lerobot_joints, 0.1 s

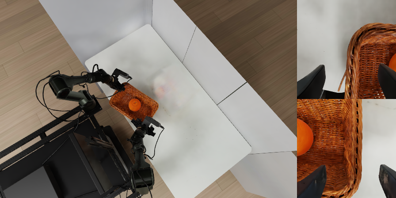R joints 64 95 -41 -54 22 91, 216 -25 109, 45 28 -85, 35 -93 -12, 70. L joints 1 71 -26 -10 33 -15, 213 280 108, 24 -11 -96, 35 -92 20, 68. Camera 106 -208 1376, 16 23 -96, 81 -59 0
{"right_j1.pos": 64.3, "right_j2.pos": 94.6, "right_j3.pos": -41.3, "right_j4.pos": -54.4, "right_j5.pos": 21.7, "right_j6.pos": 90.9, "right_grip.pos": 70, "left_j1.pos": 0.9, "left_j2.pos": 71.0, "left_j3.pos": -26.2, "left_j4.pos": -9.6, "left_j5.pos": 33.3, "left_j6.pos": -14.7, "left_grip.pos": 69}

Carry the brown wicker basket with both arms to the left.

{"right_j1.pos": 62.2, "right_j2.pos": 101.9, "right_j3.pos": -43.0, "right_j4.pos": -68.7, "right_j5.pos": 17.8, "right_j6.pos": 104.3, "right_grip.pos": 69, "left_j1.pos": -0.4, "left_j2.pos": 78.4, "left_j3.pos": -24.1, "left_j4.pos": -13.6, "left_j5.pos": 22.8, "left_j6.pos": -11.6, "left_grip.pos": 68}
